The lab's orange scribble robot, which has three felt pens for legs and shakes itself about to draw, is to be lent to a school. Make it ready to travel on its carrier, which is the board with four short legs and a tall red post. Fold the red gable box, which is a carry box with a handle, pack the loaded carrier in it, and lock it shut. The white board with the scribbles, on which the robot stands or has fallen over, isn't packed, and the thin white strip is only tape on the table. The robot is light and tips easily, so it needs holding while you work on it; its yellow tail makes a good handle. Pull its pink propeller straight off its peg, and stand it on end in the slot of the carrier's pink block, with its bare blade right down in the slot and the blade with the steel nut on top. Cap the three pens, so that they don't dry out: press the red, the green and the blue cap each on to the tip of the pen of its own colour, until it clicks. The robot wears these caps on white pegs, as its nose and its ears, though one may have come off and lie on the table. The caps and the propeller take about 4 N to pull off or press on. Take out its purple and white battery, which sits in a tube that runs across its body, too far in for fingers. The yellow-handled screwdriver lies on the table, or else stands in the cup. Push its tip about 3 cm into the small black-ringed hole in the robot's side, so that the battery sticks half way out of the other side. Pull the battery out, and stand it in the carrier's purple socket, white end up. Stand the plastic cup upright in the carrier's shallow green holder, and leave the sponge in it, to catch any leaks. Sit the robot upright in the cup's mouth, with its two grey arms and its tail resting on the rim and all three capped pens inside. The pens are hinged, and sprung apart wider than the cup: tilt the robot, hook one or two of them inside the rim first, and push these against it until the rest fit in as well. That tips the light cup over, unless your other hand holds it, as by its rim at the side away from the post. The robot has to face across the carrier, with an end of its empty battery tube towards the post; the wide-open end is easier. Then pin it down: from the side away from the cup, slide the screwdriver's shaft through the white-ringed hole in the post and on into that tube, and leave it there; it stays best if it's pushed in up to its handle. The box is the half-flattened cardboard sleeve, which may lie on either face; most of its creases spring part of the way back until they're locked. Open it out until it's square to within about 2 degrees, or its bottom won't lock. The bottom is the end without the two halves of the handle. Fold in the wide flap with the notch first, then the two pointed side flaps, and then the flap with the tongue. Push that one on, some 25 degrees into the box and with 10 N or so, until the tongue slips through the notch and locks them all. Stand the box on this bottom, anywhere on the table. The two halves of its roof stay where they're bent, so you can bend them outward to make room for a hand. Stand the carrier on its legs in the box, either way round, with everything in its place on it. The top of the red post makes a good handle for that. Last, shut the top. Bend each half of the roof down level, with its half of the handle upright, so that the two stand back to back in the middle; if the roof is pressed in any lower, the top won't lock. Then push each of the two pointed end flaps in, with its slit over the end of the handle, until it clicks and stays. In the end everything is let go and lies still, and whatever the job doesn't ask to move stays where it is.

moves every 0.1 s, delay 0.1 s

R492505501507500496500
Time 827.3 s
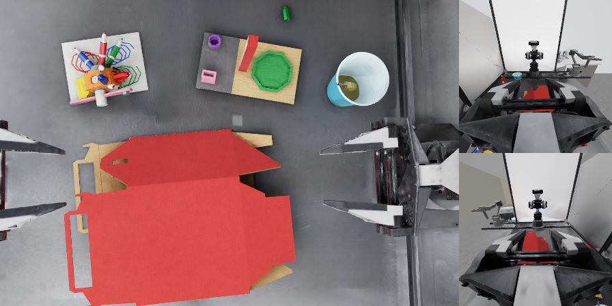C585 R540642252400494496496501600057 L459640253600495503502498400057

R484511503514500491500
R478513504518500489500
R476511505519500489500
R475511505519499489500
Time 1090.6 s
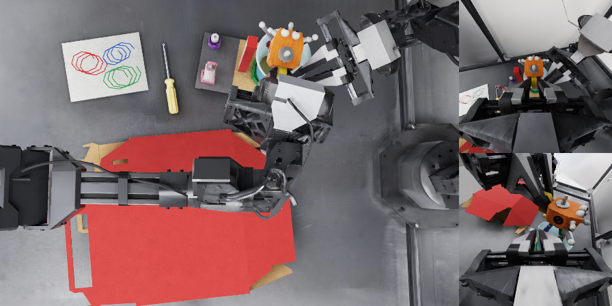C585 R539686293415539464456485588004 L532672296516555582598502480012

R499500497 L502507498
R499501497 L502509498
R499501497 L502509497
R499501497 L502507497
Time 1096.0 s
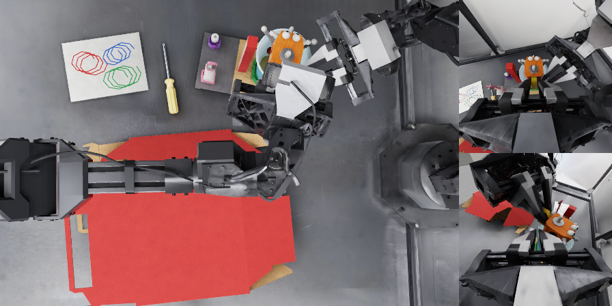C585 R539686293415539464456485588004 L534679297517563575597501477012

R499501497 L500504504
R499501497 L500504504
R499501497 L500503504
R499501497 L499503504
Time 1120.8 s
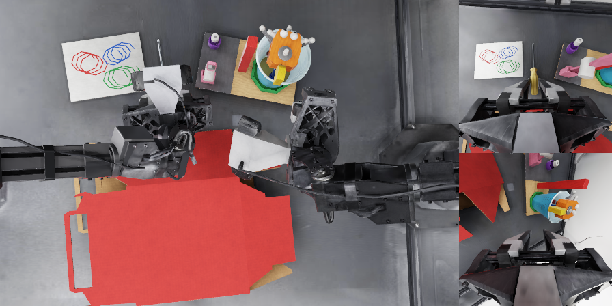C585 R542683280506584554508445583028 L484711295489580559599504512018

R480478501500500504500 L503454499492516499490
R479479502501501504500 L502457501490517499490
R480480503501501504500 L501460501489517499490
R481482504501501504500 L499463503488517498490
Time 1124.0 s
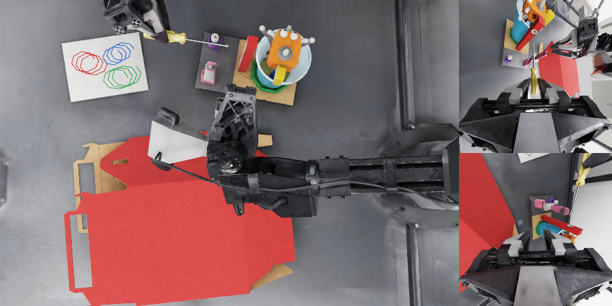C585 R513689282504584554514446583028 L487682311550570449492445417018

R491490503501501504500 L507494503499503494490
R492489503501501505500 L507491501500501496490
R493488503501501505500 L506489501500500496490
R494488503501500505500 L507490500500500496490
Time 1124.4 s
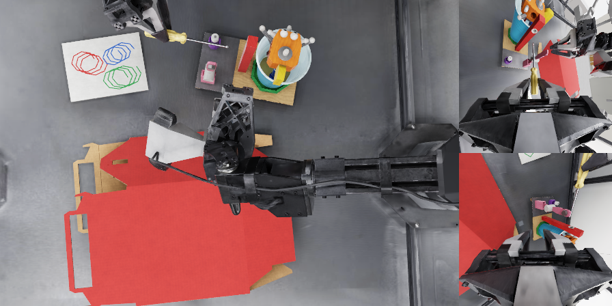C585 R513690282504584554515446583028 L488684311550567446488443418018

R494488503501500504500 L507490500500500496490
R494488503501500504500 L506490500500500497490
R495488503501500504500 L506490500501500497490
R495488503501500504500 L506490501501500497490
R495488503501500504500 L506491501501500497490
R495488503501500504500 L507490501501500496490
R495488503501500504500 L506490500501500497490
R495488503501501504500 L506490500501500497490
R495488503501501504500 L506491500500500497490
R495488502501500504500 L506490500500500496490
R495489501501500504500 L506490500500500497490
R496489502501501503500 L506490500501500497490
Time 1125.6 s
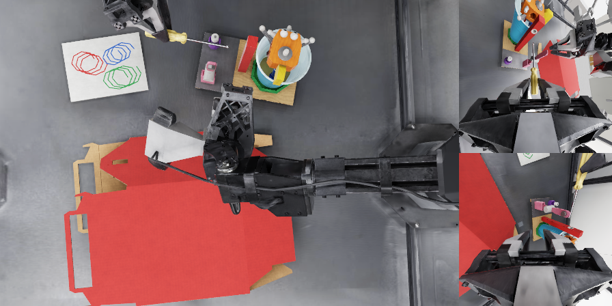C585 R512690282503584554515446583028 L488684311550567445488443419018

R496489502500501504500 L506490500501500497490
R495489502500500504500 L506490500501500497490
R496490501500500503500 L506490500501500497490
R496489501500500503500 L507490500500500497490
R496489501500500503500 L507490500500500497490
R496489501500500504500 L506490500500500496490
R496489501500500504500 L506490500501500496490
R496489501501501503500 L506490500501500497490
R496489501501501503500 L506490500501500497490
R496489501500500504500 L506490500500500497490
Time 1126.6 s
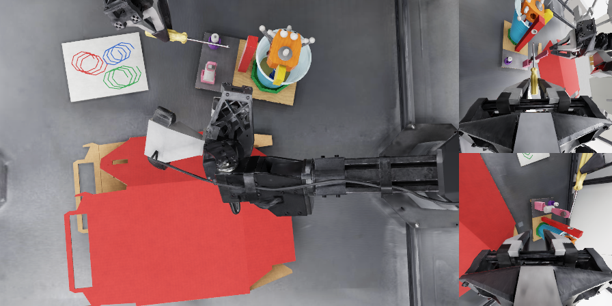C585 R512690282503584554515446583028 L488684311550567445487443419018

R495489502500500504500 L506490499500500497490
R495490501500500504500 L506490500500500497490
R496490501500500503500 L506490500500500497490
R496490501501500503500 L506490500501499497490
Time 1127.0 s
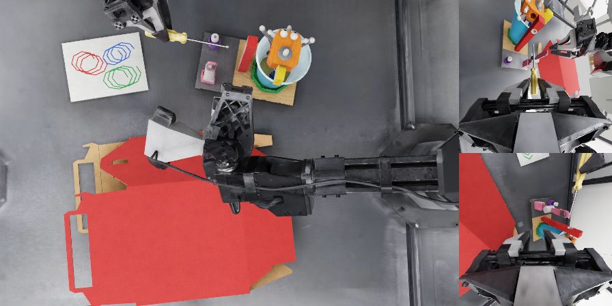C585 R512690282503584554515446583028 L488684311550567445487443419018

R496489501501500503500 L509492499500499497490
R496489501500500503500 L511492498500499496490
R496489502500501503500 L511492498500499496490
R496489501500500504500 L512493497500499497490
R496490501501500504500 L514494496499499497490
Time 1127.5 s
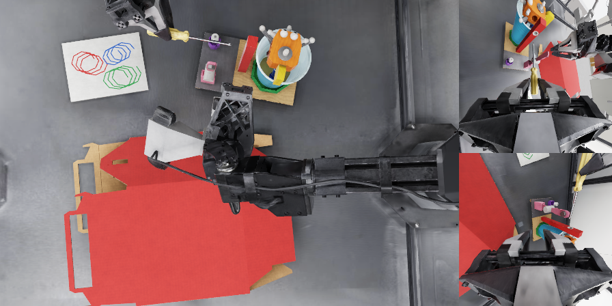C585 R512689282503584554515446583028 L489684312551567446488444418018

R496490501501500503500 L513493495499499497490
R497490501 L511492496500500496490
R497490502500500503500 L510490497500500496490
R496490502500500503500 L509490497500500497490
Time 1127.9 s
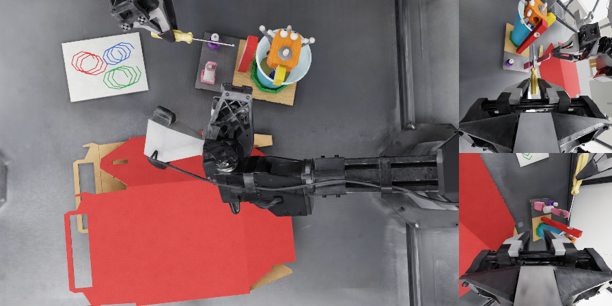C585 R512689283503584554515446583028 L490685312552566447489443419018

R497490501500500503500 L508490497500501497490
R497490501500500503500 L508490497500501497490
R497490501 L508490497500501497490
R497490501501500503500 L508490497501500497490
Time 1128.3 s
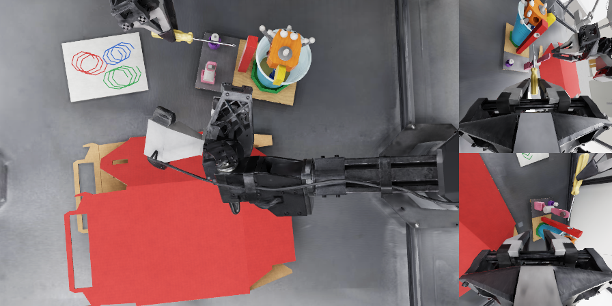C585 R512689282503584554515446583028 L490685312552566446489443419018

R497490501501500503500 L508490497501500497490
R497490501500500503500 L508490497500501497490
R497491501 L507490496500501497490
R497490502 L507490496500501497490
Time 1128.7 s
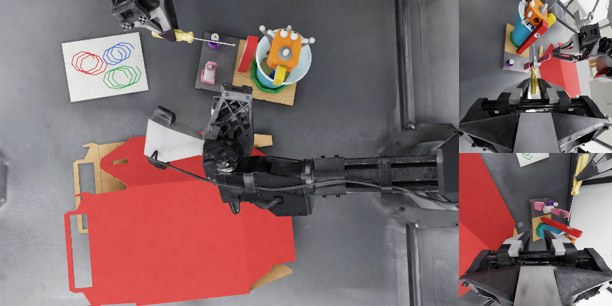C585 R512689283503584554515446583028 L490685312552566446489443419018

R497490501500500503500 L508490497500500497490
R497490501 L508490497500500497490
R497490501 L507490497501500497490
R497490501 L508490497500500497490
R497490501 L507490496500501497490
R497490501 L507490496500501497490
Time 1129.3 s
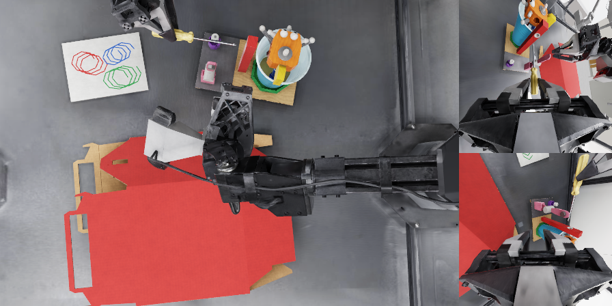C585 R512689282503584554515446583028 L490685312552566446489443419018

R497490501 L507490496500501497490
R497493501 L508490496500501497490
R498495501 L508490496500501497490
R499497501 L508490497500500497490
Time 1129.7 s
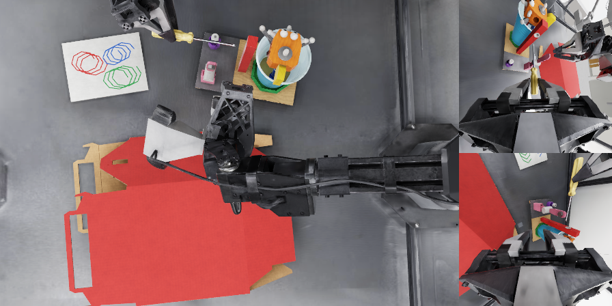C585 R511688283501584554516446583028 L490685312552566446489443419018

R499498501 L508490497501500497490
R499498501 L508490497500500497490
R499498501 L508490496500501497490
R499498500 L507490496500501497490
R499498500 L508490496500501497490
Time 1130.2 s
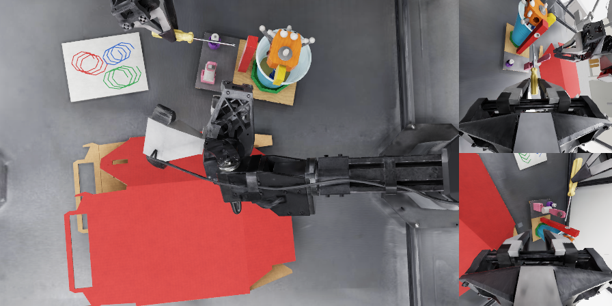C585 R511687283501584554516446583028 L490685312552566446489443419018

L508490497500500497490
L508489497501500497490
L508490497500500497490
L508490496500501497490
L507490496500501497490
L508489496500501497490
L508490497500500497490
L508490497501500497490
L508490497501500497490
L508490496500501497490
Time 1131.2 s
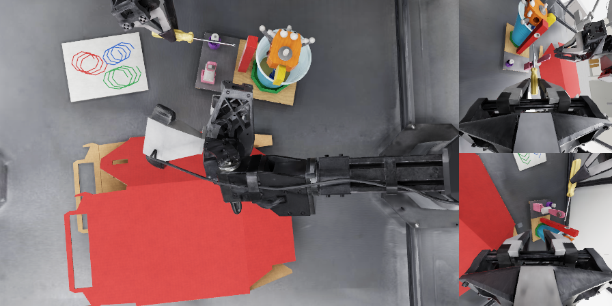C585 R511687283501584554516446583028 L490685312552566446489443419018

L507490496500501497490
L507490496500501497490
L508489497501500497490
L507490496500500497490
L508490496500501497490
L507490496500501497490
L507490496500501497490
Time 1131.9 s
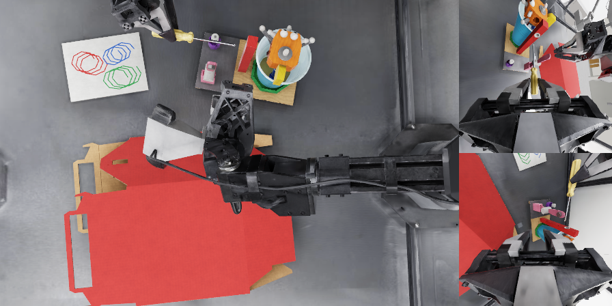C585 R511687283501584554516446583028 L490685312552566446489443419018

L508489497501500497490
L508489497501500497490
L508490497500500497490
L507490496500501497490
L507490496500501497490
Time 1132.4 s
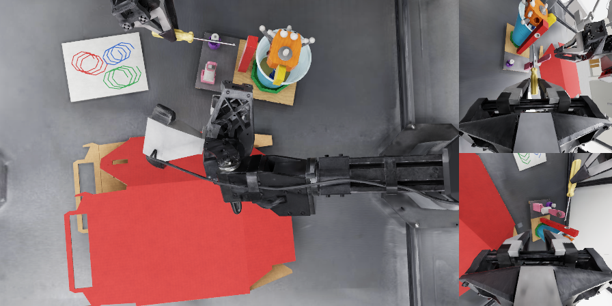C585 R511687283501584554516446583028 L490685312552566446489443419018

L507490496500501497490
L508489496500501497490
L507490496500501497490
L508490497501500497490
L508490497501500497490
L508490497500500497490
L507490496500501497490
L507490495500501497490
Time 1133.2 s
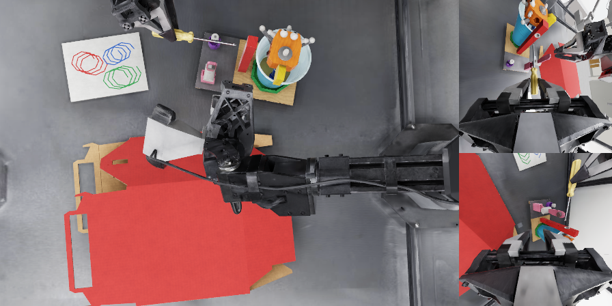C585 R511687283501584554516446583028 L490685312552566446489443419018

L507490496500501497490
L507490496500501497490
L507490496500501497490
L507490496500500497490
L507490496500500497490
L508490497500500497490
L508490496500501497490
L507490496500501497490
L507490496500501497490
L508490497501500497490
L508490497501500497490
L507491496500500497490
L507490496500501497490
L507490496500501497490
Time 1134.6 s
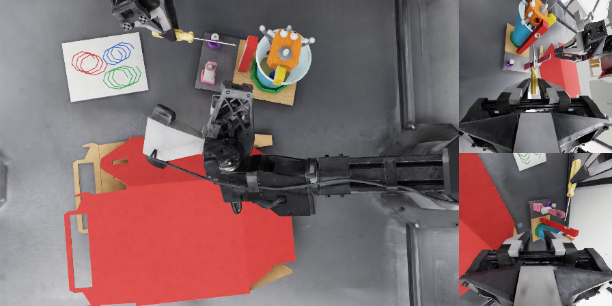C585 R511687283501584554516446583028 L490685312552566446489443419018

L507490495500501497490
L507490496500501497490
L507489496500501497490
L507490496500501497490
L508490497501500497490
L508490497501500497490
L508490497500500497490
L507490496500501497490
L507490495500501497490
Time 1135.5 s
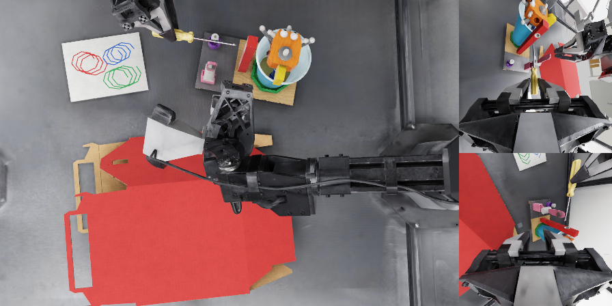C585 R511687283501584554516446583028 L490685312552566446489443419018

L507490496500501497490
L507490496500501497490
L507490496500501497490
L508489497501500497490
L507490496500500497490
L507491496500501497490
L507490496500501497490
L507489496500501497490
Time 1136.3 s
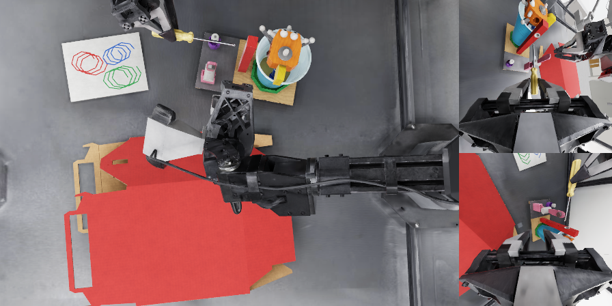C585 R511687283501584554516446583028 L490685312552566446489443419018

L507490496500500497490
L507490496500500497490
L508490497500500497490
L508490496500501497490
L507491496500501497490
L507490496500501497490
L507490496500500497490
L507490496500500497490
L508490497500500497490
L508490496500501497490
L507490496500501497490
L507490496500501497490
L508490497501500497490
L508490497501500497490
L508490497500500497490
L507490496500501497490
L507489496500501497490
L507490496500501497490
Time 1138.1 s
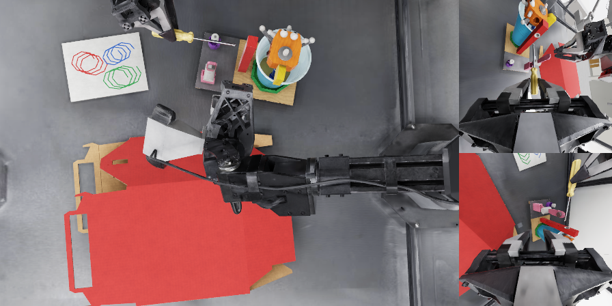C585 R511687283501584554517446583028 L490685312552566446489443419018

L507491496500501497490
L507490496500500497490
L507490496500500497490
L508490497500500497490
L508490496500501497490
L507490496500501497490
L507490496500501497490
L508490497501500497490
L508490497501500497490
L508490497500500497490
L507490496500501497490
L507490495500501497490
